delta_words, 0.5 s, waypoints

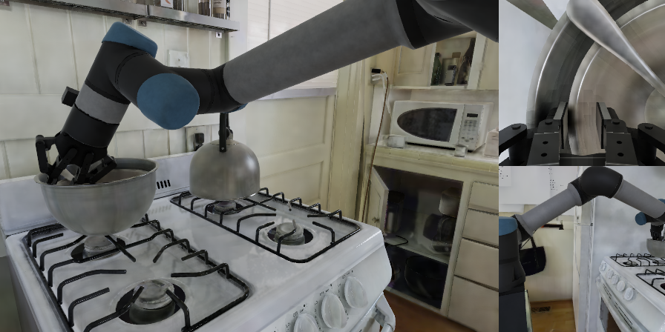R -336 169 539, -52 85 2, 71 42 57, 24. Camera 315, 0 23 97, 100 0 0

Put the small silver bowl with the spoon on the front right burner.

R left 2 up 4 tipaway 0 close 24
